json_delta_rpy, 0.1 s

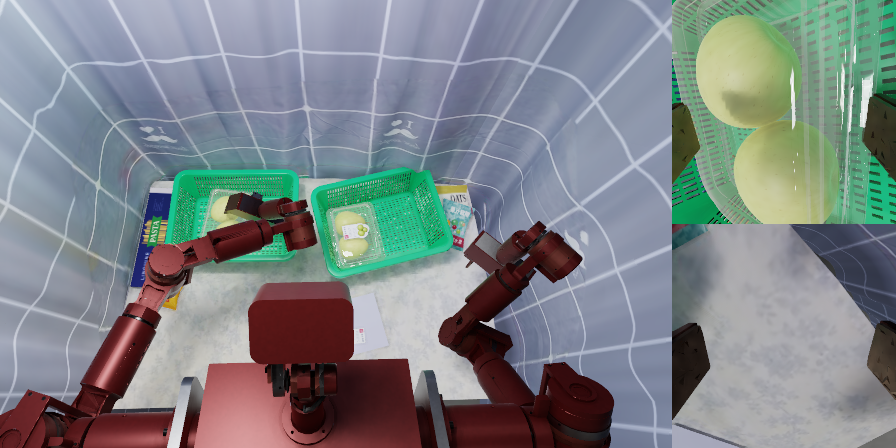R 334 -416 122, -1 -1 -100, -69 -72 1, 74. L 519 199 79, 25 56 -79, -13 -78 -60, 74. Camera 70 -26 1187, 35 -2 -94, -2 -100 2

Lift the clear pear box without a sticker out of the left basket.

{"left": {"position": {"x": 0.3, "y": 0.9, "z": 3.2}, "rotation": {"roll": 0.0, "pitch": 0.1, "yaw": -0.1}}}
